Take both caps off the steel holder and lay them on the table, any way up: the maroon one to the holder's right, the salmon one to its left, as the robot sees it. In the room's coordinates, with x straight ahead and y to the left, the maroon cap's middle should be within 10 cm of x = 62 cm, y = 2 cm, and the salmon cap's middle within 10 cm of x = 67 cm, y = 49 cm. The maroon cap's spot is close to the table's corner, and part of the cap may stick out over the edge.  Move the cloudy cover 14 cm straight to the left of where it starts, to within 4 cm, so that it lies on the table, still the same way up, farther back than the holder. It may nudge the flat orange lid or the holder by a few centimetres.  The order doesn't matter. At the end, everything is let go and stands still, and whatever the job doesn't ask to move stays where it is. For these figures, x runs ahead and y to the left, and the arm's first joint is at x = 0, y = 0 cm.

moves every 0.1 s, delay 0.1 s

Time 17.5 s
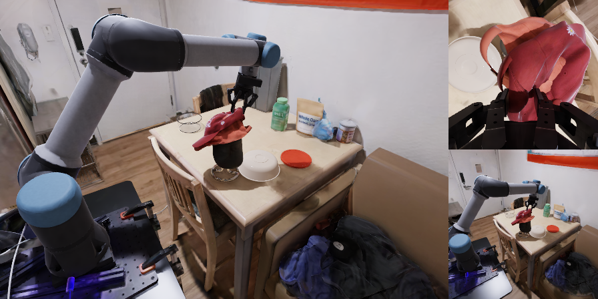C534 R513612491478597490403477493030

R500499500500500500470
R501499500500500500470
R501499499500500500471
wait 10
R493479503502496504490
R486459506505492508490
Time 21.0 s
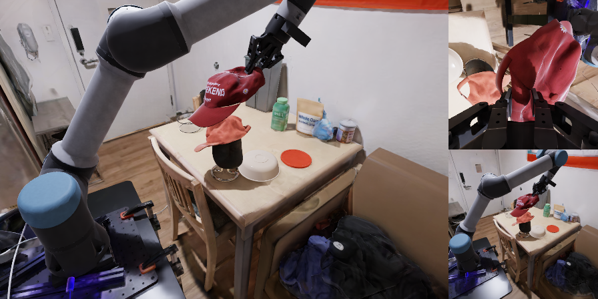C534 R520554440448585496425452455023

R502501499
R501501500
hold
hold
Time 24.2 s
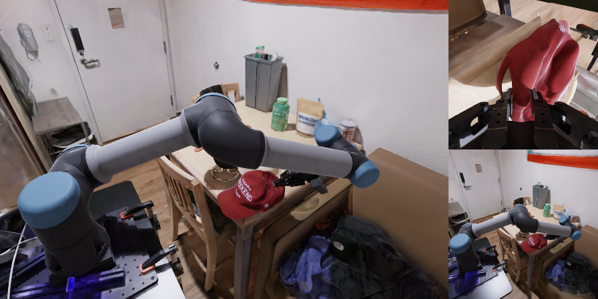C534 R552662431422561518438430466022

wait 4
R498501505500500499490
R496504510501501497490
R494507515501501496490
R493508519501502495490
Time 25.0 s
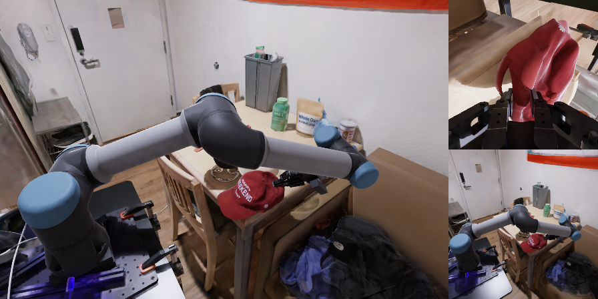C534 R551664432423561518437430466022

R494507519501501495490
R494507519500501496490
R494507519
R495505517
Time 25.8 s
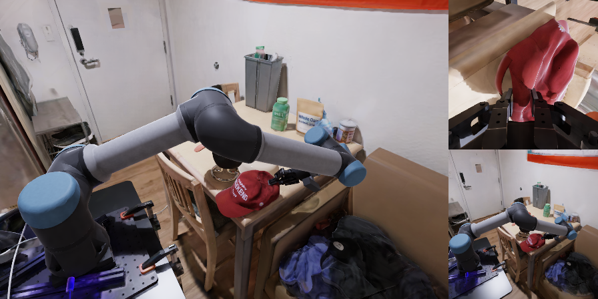C534 R549668439426564519434433467022

R499499504500500500523
R499499504500500500521
R499499503500500500506
R499500502
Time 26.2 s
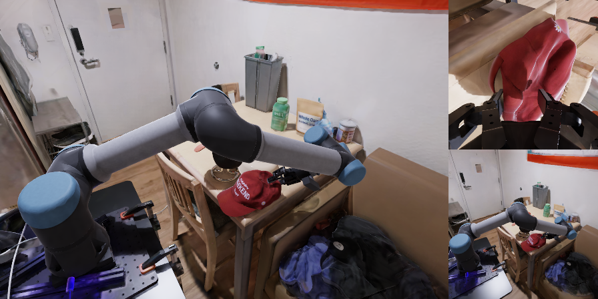C534 R549667440426564519434433467045

hold
hold
hold
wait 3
R500503499500500500520
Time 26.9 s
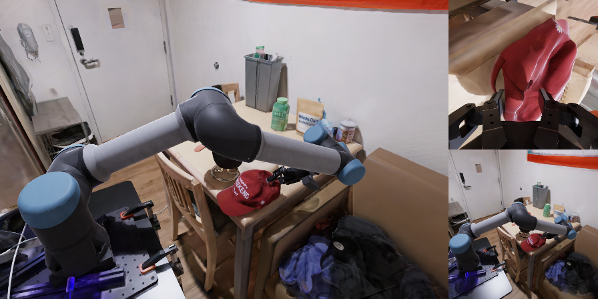C534 R548667440426564519434433467045

R500507499500500500520
R500507499500500500535
R500506499500500500535
R500505499500500500526
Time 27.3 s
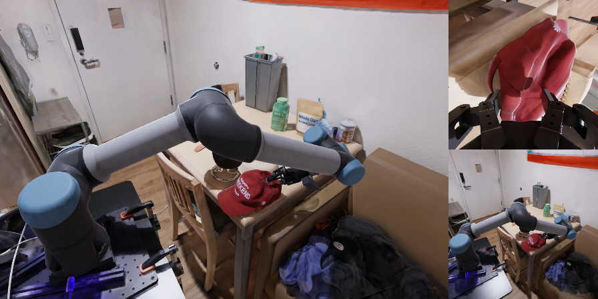C534 R549668440426564519434433467065

R500504499500500500515
R500503499500500500507
hold
hold
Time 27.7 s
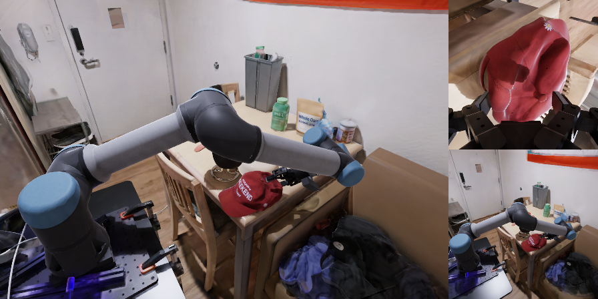C534 R549669440426564519433433467080

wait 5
R502500495
R505500490
R507501485
R509501481
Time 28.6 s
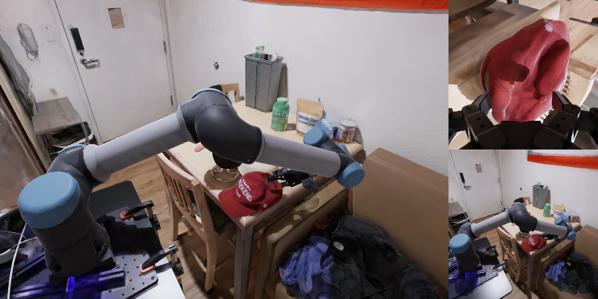C534 R549670438426564519434433467080

R510501480
R510501479
R511501478
R511501478
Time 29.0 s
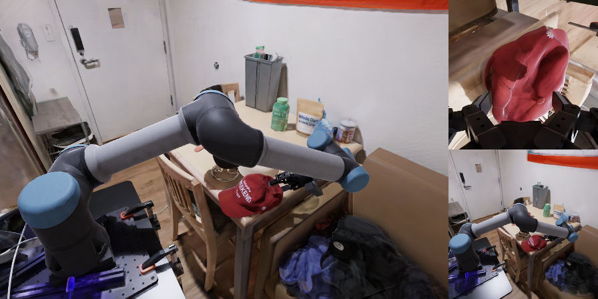C534 R552670433426564519434433467080

R507487475
R502472472
R490456471500503500492
R480443471500507501492
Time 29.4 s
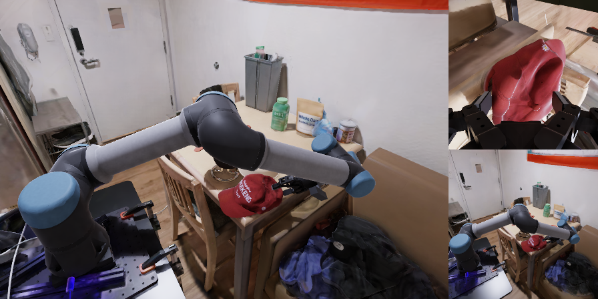C534 R552667428425564519434433467080

R469436472500511501481
R462434473500514502481
R457433473500517502474
R454433473499518502478
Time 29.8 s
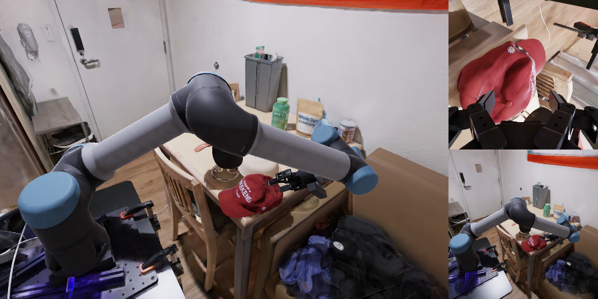C534 R545653421426562526433431473066

R464448480499514502484
R475463487500510501489
R486478493500506500500
R494487497500503499500
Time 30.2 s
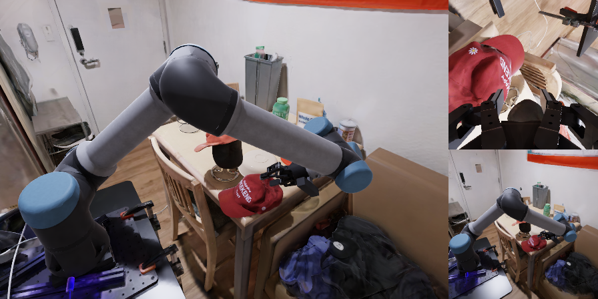C534 R536642416428561534432430481050

R498492499
R500494500
R501495501
R502496501
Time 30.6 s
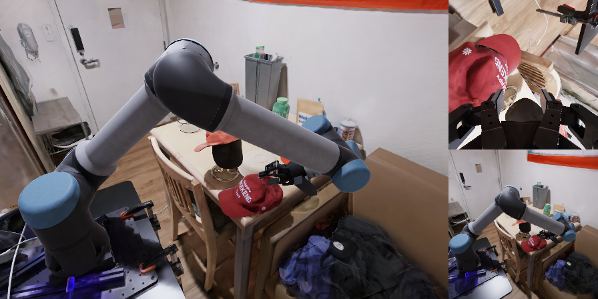C534 R535641415429561534431430482049

R502498501
hold
hold
hold
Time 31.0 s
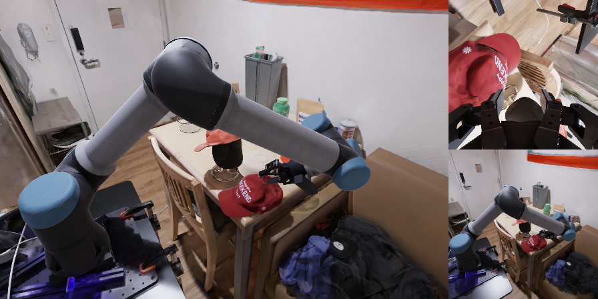C534 R536640416429562535430431482049

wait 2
R499502500
R498502500
R498502500
R497503502500501501500
R494504506499504500500
R490505513497508500500
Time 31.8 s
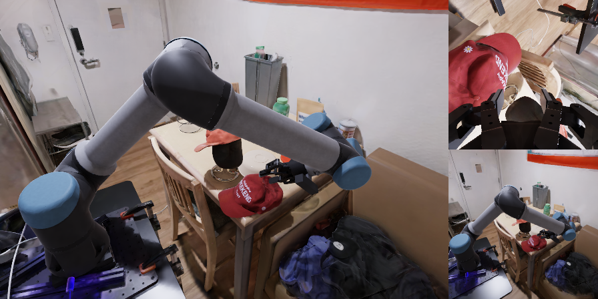C534 R535640416430562535430430483049

R484506522496514499500
R477504531495519498500
R470503538494524498500
R461501544494529498500
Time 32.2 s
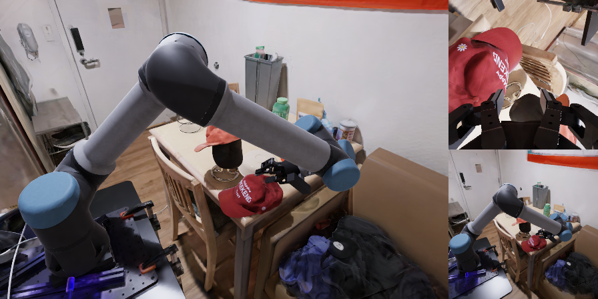C534 R532642421434563541429430493049

R453499548495532499500
R444495550496534501500
R437491550498535502500
R430487548501535504500
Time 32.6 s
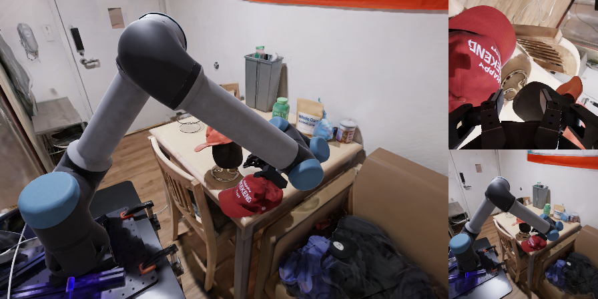C534 R518643434449566555431430518049

R425483545503534505500
R421480540505532507500
R421477535506529508500
R424476529506525508500
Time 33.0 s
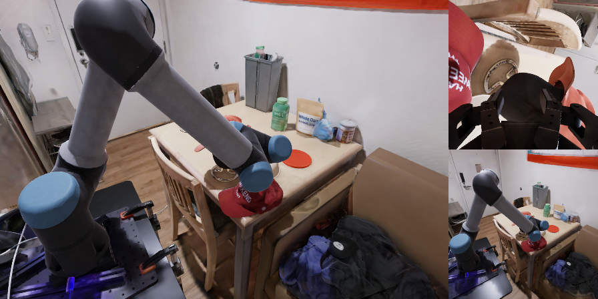C534 R502640444461562568440427533049

R430477524506521508500
R441480518506516507500
R456484512505511505500
R471489508503507503500
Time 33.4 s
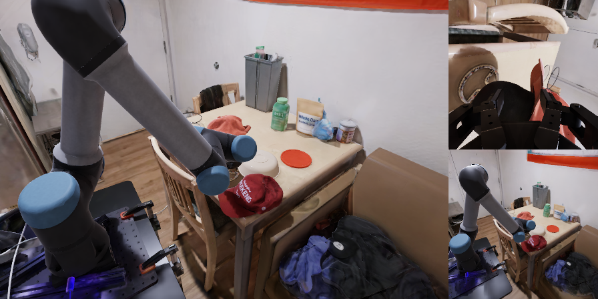C534 R486635449469556576451421538049

R483492504502504501500
R491495502
R496496501
R498497501
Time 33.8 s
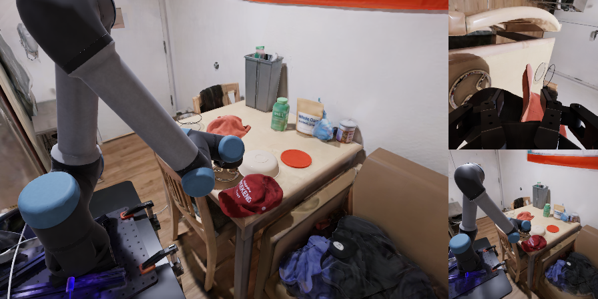C534 R482634450471555578454420538049

R499497500
R500497500
hold
hold
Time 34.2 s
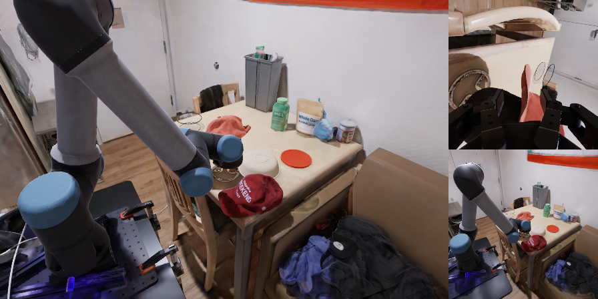C534 R482633450471555578453420538049

hold
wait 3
R498505505
R497508509
R495511514
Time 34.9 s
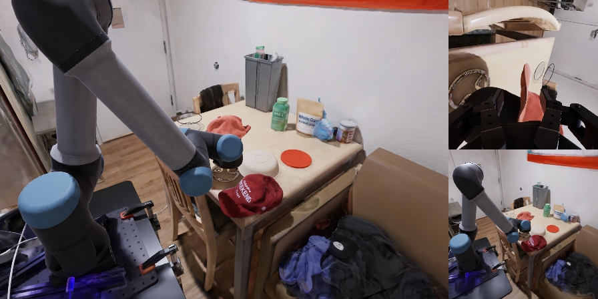C534 R482633451471555579453421538049

R493513517
R494512514
R494512514500500502500
R494512514
